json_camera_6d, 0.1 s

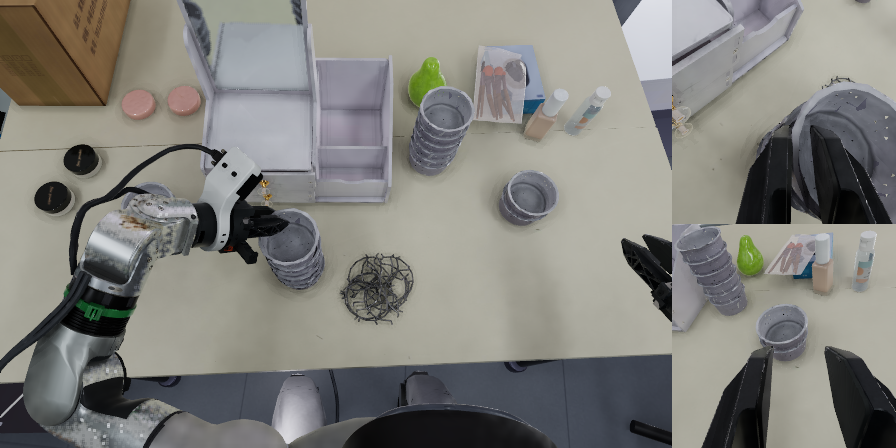R 365 24 552, -28 -68 67, 96 -14 26, 29. L -74 -5 598, 69 -5 72, 62 55 -56, 10. Camera 694, 0 -37 -93
{"right": {"position": [0.365, 0.024, 0.552], "rotation": [0.083, -0.717, -0.693, 0.956, -0.139, 0.258], "gripper": 0.029}, "left": {"position": [-0.074, -0.005, 0.598], "rotation": [0.368, -0.835, -0.410, 0.624, 0.548, -0.556], "gripper": 0.010}}

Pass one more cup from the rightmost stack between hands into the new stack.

{"right": {"position": [0.365, 0.024, 0.552], "rotation": [0.083, -0.716, -0.693, 0.956, -0.139, 0.258], "gripper": 0.030}, "left": {"position": [-0.073, -0.005, 0.602], "rotation": [0.381, -0.824, -0.420, 0.623, 0.564, -0.542], "gripper": 0.000}}
